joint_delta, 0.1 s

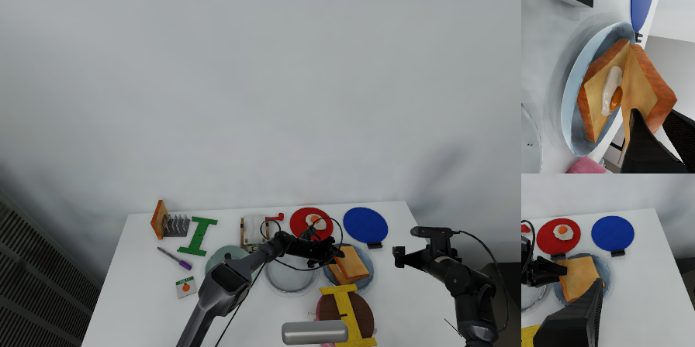R joints -25 53 -49 17 47 -25, 261 -364 262, 69 -9 -71, -11 -99 1, 98. L joints -40 139 -104 -84 44 10, 351 -204 84, -4 -90 -44, 16 -44 88, 28. Camera -101 59 959, 70 -2 -71, -5 -100 -2

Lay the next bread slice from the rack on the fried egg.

R500500500500500500501 L489522394710527322530
